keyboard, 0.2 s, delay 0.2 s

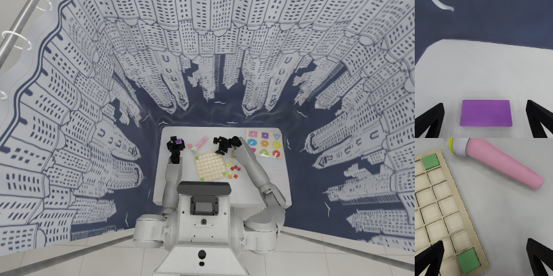R 61 1329 461, -62 78 9, 17 1 99, 84. L -257 1350 522, -13 51 85, 99 0 15, 84. Camera 1393, -1 93 37, 100 1 0

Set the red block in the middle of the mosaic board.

R> d10 f1 w3 e1 z2
